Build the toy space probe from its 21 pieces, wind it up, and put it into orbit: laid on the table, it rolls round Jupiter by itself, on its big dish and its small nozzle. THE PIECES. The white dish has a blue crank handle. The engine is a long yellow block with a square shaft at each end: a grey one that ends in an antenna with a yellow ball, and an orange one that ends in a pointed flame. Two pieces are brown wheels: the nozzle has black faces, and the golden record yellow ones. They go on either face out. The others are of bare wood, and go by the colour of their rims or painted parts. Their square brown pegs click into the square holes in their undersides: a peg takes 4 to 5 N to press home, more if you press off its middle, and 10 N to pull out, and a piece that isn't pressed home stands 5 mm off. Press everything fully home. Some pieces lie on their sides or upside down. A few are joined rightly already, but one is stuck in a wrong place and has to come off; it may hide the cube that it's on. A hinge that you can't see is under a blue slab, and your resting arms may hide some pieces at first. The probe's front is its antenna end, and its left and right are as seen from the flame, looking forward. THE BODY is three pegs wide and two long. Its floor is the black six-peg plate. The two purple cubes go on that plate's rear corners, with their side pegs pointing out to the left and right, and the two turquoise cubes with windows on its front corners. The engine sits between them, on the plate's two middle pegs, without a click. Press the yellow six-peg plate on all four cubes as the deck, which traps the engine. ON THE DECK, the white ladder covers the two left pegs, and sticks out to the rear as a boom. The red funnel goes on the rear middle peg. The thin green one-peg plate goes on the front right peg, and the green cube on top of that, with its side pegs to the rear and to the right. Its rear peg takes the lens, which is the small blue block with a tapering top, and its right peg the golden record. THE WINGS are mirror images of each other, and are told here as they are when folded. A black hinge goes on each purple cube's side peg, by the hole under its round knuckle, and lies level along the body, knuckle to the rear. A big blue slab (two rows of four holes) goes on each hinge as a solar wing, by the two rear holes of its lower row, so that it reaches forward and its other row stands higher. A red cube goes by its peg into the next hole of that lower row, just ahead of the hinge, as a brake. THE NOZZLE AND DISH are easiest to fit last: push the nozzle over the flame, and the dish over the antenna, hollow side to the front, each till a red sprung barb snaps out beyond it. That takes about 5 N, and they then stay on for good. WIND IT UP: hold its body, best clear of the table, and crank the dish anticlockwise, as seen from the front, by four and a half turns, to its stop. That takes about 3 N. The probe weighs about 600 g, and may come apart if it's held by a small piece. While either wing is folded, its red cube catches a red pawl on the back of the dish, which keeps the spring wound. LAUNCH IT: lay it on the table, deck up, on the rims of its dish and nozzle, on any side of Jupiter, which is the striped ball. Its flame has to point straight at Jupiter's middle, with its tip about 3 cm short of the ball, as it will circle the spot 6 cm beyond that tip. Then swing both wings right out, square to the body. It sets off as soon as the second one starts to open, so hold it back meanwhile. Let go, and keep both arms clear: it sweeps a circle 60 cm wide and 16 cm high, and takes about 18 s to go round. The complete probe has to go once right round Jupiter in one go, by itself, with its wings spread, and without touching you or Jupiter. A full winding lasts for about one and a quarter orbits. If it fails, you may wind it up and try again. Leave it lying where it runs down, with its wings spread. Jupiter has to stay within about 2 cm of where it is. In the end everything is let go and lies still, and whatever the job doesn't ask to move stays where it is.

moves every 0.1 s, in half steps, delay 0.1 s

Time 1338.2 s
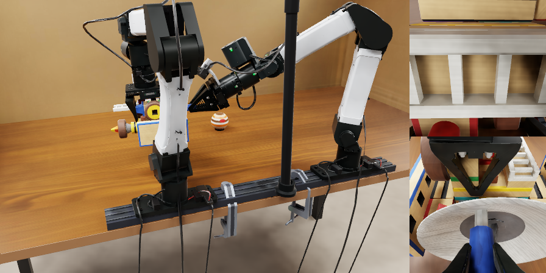C524 R490582484413547486485501599017 L463588480506600501598494516063

R541616457497496478490 L514500510506498491490
R538622477500500478490 L515500504503500491490
R532622500501504480490 L514502500499502491490
R528618520504508481490 L514502495497504492490
